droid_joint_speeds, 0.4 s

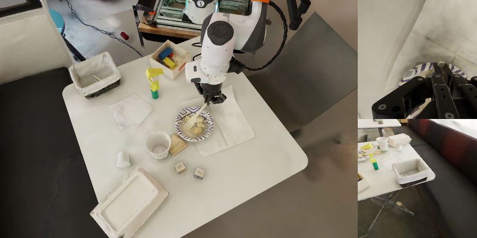R joints 41 22 -29 -126 18 144 28, 544 113 92, 0 1 -100, 50 87 1, 8. Camera 1040 103 890, -44 -9 -89, -20 98 0

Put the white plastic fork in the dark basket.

[-0.02, 0.01, 0.02, 0.01, -0.01, 0.00, 0.02, 1.00]
